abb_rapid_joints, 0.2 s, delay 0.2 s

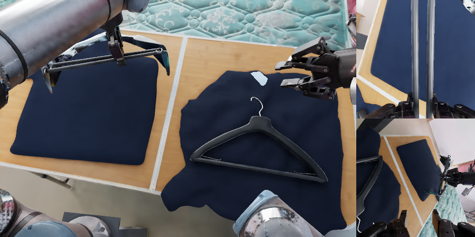R joints 52 -108 125 -82 -42 -17, 409 -183 295, 24 75 -61, 42 49 76, 44. L joints 76 -72 96 -96 -99 61, 515 241 174, -32 -9 -94, 90 27 -34, 30. Camera 77 -2 782, 39 8 -92, 10 -99 -5
T_ROB_R: MoveAbsJ [51.5,-107.9,124.5,-81.7,-42.4,-16.6], vmax, fine, tool0;
T_ROB_R: g_MoveTo 43.8;
T_ROB_L: MoveAbsJ [75.8,-72.1,95.7,-96.4,-99.2,61.4], vmax, fine, tool0;
T_ROB_L: g_MoveTo 29.8;

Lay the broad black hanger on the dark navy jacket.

T_ROB_R: MoveAbsJ [44.2,-106.8,121.1,-69.7,-47.1,-29.9], vmax, fine, tool0;
T_ROB_L: MoveAbsJ [82.8,-78.7,112.5,-111.2,-93.1,83.7], vmax, fine, tool0;
T_ROB_L: g_MoveTo 0.1;
